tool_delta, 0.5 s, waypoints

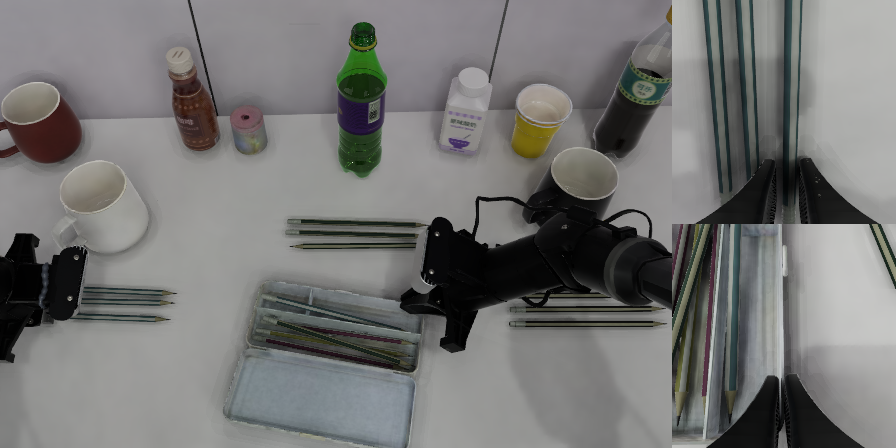R 82 684 334, -65 75 12, 19 1 98, 2. L -366 698 330, 1 98 19, -2 19 -98, 11. Camera 713, -1 84 55, 100 1 0

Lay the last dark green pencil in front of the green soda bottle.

R500500500500500500498 L526498467500500500499
